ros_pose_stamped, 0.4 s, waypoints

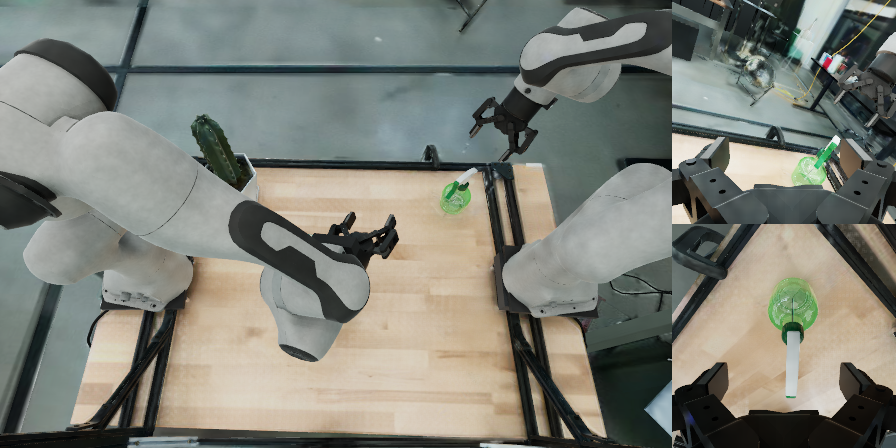R 290 -343 220, -28 34 -90, -73 -68 -4, 85. L 67 -53 265, 88 -40 -25, -27 -86 43, 85. Camera -309 16 1024, 43 1 -90, 2 -100 0
right_pose: {position: {x: 0.2895, y: -0.3426, z: 0.2200}, orientation: {x: -0.895, y: 0.385, z: 0.200, w: 0.106}}
right_gripper: {position: 0.0849}
left_pose: {position: {x: 0.0668, y: -0.0528, z: 0.2650}, orientation: {x: 0.789, y: 0.016, z: 0.555, w: 0.263}}
left_gripper: {position: 0.0849}

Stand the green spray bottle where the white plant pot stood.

right_pose: {position: {x: 0.2834, y: -0.3465, z: 0.2251}, orientation: {x: -0.893, y: 0.389, z: 0.205, w: 0.092}}
right_gripper: {position: 0.0850}
left_pose: {position: {x: 0.0668, y: -0.0527, z: 0.2650}, orientation: {x: 0.789, y: 0.016, z: 0.555, w: 0.263}}
left_gripper: {position: 0.0850}
